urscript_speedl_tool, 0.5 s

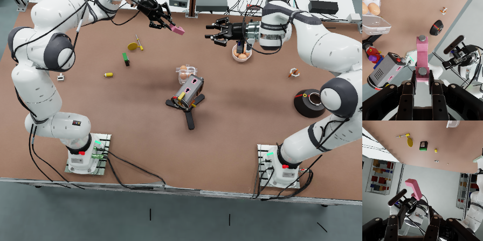R 133 874 780, -96 21 16, -13 15 -98, 46. L -35 880 818, 79 49 -37, 61 -69 38, 22. Camera 1276, 1 93 36, 100 -1 0

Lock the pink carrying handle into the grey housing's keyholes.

speedl(in_tool([-0.026, 0.010, 0.115, 0.04, 0.04, -0.17]), a=5) # right
rq_move(124) # right
speedl(in_tool([0.001, -0.013, -0.020, -0.29, -0.12, -0.38]), a=5) # left
rq_move(254) # left
